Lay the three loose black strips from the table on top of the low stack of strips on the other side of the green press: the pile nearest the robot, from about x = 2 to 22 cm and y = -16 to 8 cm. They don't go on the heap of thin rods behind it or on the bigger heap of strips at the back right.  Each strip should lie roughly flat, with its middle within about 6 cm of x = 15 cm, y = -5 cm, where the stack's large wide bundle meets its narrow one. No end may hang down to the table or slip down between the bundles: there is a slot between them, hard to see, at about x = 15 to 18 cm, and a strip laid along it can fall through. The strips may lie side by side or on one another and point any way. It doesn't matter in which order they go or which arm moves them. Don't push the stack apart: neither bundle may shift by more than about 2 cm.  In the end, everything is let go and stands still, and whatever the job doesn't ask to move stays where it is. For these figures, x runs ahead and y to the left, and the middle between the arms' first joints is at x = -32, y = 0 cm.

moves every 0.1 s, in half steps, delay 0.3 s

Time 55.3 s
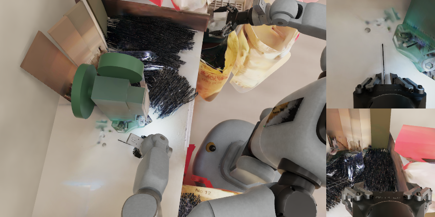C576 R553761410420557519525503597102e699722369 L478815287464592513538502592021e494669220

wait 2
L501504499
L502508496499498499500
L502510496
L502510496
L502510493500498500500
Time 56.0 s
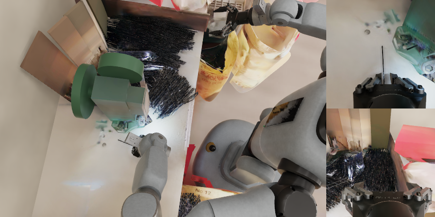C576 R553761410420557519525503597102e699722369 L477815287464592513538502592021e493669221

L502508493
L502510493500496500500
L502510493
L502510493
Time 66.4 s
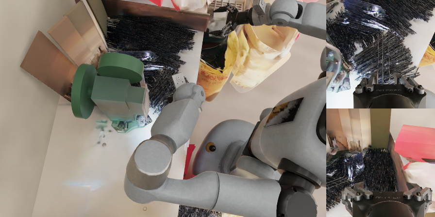C576 R553761410420557519525503597102e699722369 L520792336484593534592502539039e495662250

L500498503
hold
hold
hold
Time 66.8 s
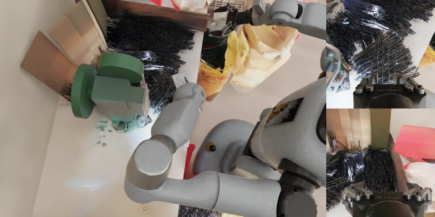C576 R553761410420557519525503597102e699722369 L520792336484593534592502539039e495662250

hold
hold
hold
hold
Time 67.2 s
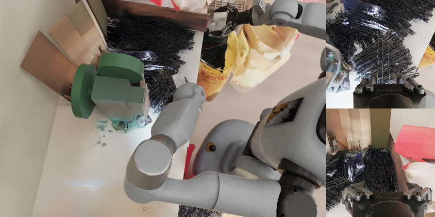C576 R553761410420557519525503597102e699722369 L520792336484592534592502539039e495662250

hold
hold
hold
hold
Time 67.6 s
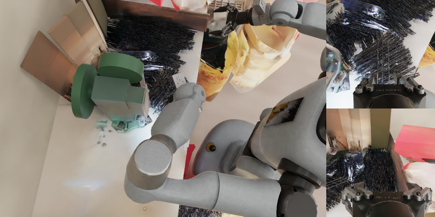C576 R553761410420557519525503597102e699722369 L520792336484592534592502539039e495662250

done
